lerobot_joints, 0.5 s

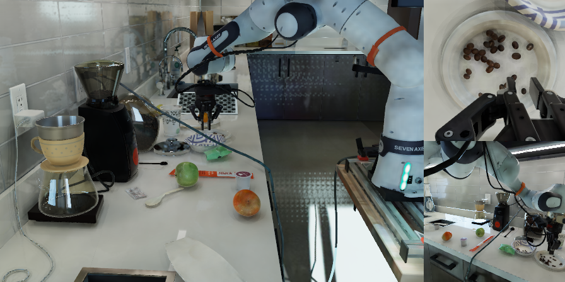R joints -29 55 -16 -72 17 124 23, 578 -477 45, 0 1 -100, 95 32 0, 23. Camera 437 1143 490, 7 -95 -30, -100 -7 0
{"j1.pos": -28.6, "j2.pos": 54.7, "j3.pos": -16.1, "j4.pos": -71.7, "j5.pos": 16.6, "j6.pos": 124.2, "j7.pos": 23.2, "grip.pos": 27}

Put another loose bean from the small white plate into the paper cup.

{"j1.pos": -28.9, "j2.pos": 56.8, "j3.pos": -15.7, "j4.pos": -70.6, "j5.pos": 16.8, "j6.pos": 125.3, "j7.pos": 23.1, "grip.pos": 26}
